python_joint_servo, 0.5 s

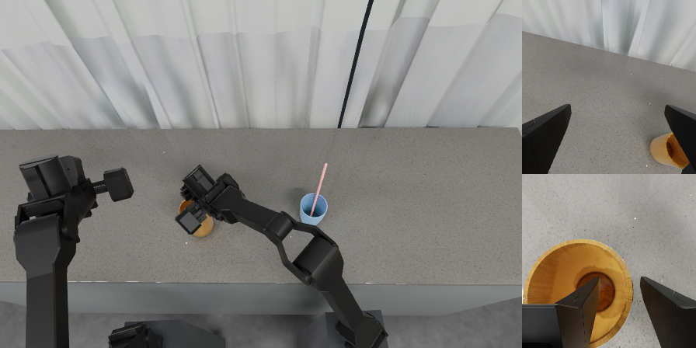R joints 46 126 87 -17 0 0, 377 135 119, 40 41 -82, 71 -70 0, 36. L joints 13 68 72 -46 0 0, 329 331 357, 73 17 -67, 24 -97 1, 86. Camera -22 -39 999, 48 0 -88, -4 -100 -2
right.servo_j([0.803, 2.197, 1.524, -0.292, 0.007, 0.004])
right.gripper.move(0.036)
left.servo_j([0.230, 1.179, 1.250, -0.802, -0.003, -0.008])
left.gripper.move(0.086)

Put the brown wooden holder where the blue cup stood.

right.servo_j([0.801, 2.104, 1.513, -0.371, 0.007, 0.003])
